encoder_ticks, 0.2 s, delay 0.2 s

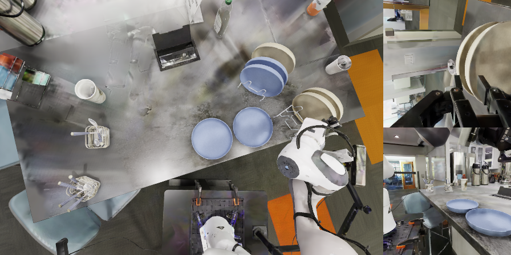R joints -14 -4 -17 -127 -102 156 23, 555 -369 287, 48 -76 -44, -25 36 -90, 28. Camera 450 206 988, 10 -6 -99, 2 -100 6
1885,2007,1858,601,887,3821,2305,28

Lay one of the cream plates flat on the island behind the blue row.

1885,2026,1855,609,850,3869,2340,28
